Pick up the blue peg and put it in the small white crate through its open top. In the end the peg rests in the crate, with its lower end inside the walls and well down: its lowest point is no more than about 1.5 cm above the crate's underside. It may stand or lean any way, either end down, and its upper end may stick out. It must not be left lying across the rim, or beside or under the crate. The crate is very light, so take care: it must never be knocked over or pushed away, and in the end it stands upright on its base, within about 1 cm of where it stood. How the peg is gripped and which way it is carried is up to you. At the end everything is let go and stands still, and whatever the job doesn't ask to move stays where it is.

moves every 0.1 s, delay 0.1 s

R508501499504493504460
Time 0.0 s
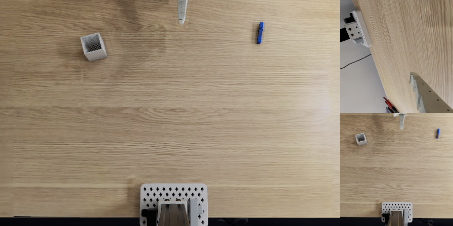C580 R504642322501559419526578557115

R515502499508486508460
R527503498512473514460
R536504498516464518460
R542504498517459520460
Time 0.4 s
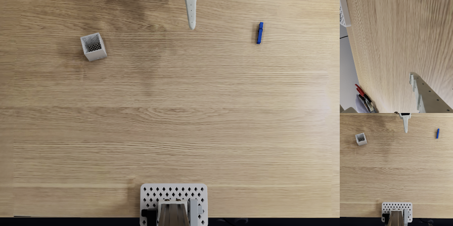C580 R513644322512572431496570572067

R545505499516456522470
R546507501516455522485
R546507502515455521495
R544508503513458519500
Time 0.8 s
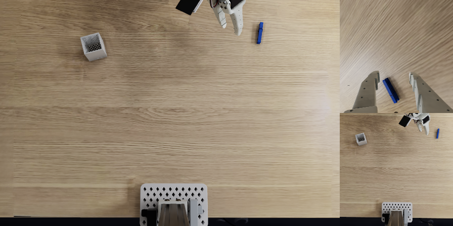C580 R534648322520593468424535555030

R541509503512462517500
R530510503509472512500
R521510501505482507500
R510505501503491504500
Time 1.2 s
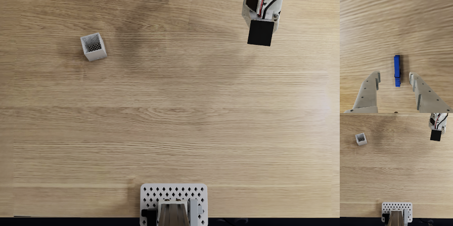C580 R547652322511599488403513520030

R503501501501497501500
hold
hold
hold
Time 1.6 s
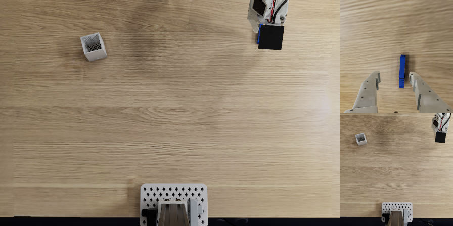C580 R548652322511599489403513519030

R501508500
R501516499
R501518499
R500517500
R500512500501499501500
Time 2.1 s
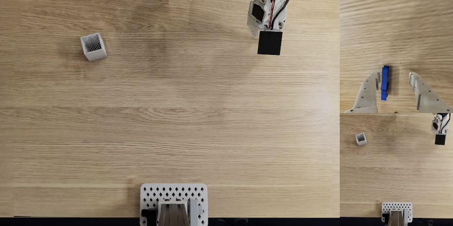C580 R549658321511599488403513518030

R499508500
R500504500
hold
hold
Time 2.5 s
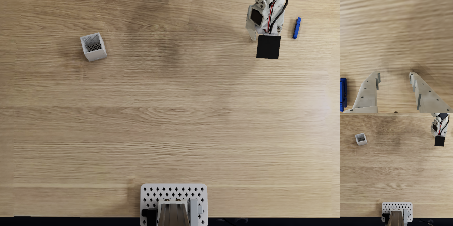C580 R549660322510599489402512517030

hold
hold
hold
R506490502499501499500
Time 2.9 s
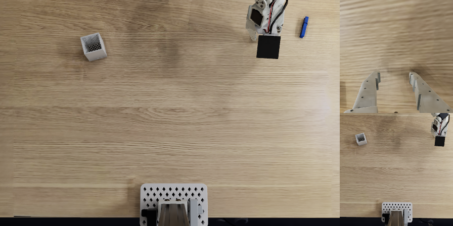C580 R549660322510599489402512517030

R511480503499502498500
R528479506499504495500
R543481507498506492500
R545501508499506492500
